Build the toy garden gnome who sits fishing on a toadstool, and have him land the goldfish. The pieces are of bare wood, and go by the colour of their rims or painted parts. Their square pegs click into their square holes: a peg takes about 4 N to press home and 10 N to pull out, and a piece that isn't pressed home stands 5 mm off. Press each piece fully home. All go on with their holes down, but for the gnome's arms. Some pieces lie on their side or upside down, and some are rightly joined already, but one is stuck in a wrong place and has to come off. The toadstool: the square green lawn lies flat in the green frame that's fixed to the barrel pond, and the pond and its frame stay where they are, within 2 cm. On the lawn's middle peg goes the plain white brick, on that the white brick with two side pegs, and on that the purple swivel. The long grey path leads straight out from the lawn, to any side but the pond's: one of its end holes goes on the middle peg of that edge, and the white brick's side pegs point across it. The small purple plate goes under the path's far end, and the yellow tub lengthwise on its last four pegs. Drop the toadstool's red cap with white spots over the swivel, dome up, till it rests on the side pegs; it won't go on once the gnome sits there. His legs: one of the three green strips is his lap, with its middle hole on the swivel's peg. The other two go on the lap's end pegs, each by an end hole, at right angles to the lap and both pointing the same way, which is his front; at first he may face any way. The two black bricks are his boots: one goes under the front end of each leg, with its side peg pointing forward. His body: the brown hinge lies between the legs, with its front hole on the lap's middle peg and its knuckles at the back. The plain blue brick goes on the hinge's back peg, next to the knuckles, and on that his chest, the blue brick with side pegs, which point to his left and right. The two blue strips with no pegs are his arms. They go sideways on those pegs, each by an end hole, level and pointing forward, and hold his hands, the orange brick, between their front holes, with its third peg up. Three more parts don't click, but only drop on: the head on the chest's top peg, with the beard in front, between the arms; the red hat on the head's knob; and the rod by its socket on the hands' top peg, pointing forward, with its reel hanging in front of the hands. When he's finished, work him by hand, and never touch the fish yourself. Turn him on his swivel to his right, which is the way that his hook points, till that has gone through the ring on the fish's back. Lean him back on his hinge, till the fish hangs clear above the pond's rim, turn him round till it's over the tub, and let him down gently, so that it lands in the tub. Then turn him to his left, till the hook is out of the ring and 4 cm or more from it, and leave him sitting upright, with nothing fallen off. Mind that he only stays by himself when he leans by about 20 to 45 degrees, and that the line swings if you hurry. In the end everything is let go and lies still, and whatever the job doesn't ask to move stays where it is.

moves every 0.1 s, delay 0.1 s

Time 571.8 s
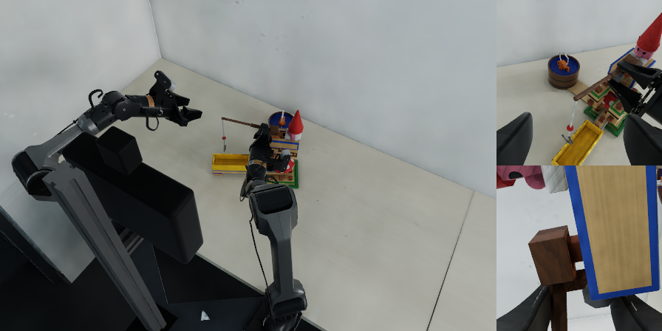C553 R510743467514500599481598503042 L460711460573550546557493418064

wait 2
R501503500
R500505500
R500505500
R500502500
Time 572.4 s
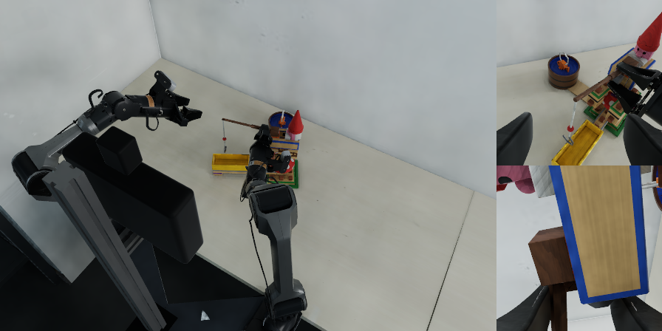C553 R510744467515501599480598502042 L460711460573550546557493418064

R500500500
R500501500
hold
hold
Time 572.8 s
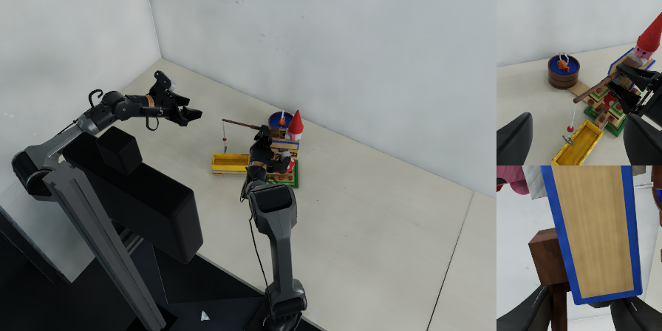C553 R510745467515501599481598502042 L460711460573550546557493418064

hold
hold
R500501500500500500520
R500501500500500500520
R500500500500500500518
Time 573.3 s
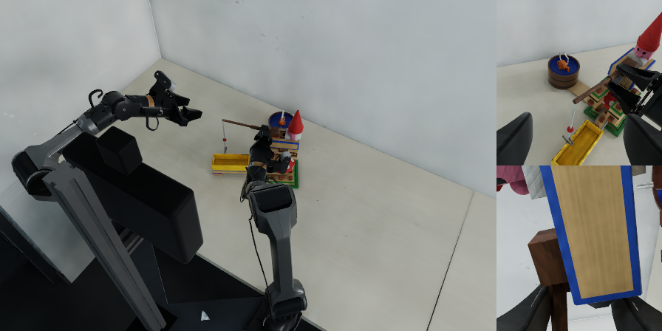C553 R510745467515501599480598502050 L460711460573550546557493418064

R499498501
R499497501
R499497501
R499497501
